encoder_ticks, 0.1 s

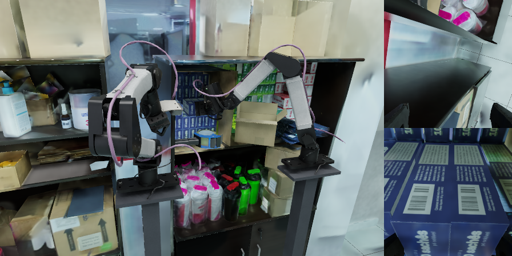R joints 52 110 60 25 48 17, 395 -2 169, 96 3 -27, 3 -100 3, 68. L joints -20 27 41 -71 2 58, 131 256 180, 50 -22 -84, -86 -24 -45, 61. Camera -695 352 460, 91 -25 -33, -26 -97 1
2643,3298,2736,2333,2597,2240,68,1817,2360,2518,1241,2069,2711,61

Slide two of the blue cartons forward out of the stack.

2673,3269,2706,2346,2633,2247,62,1817,2360,2518,1241,2069,2711,60
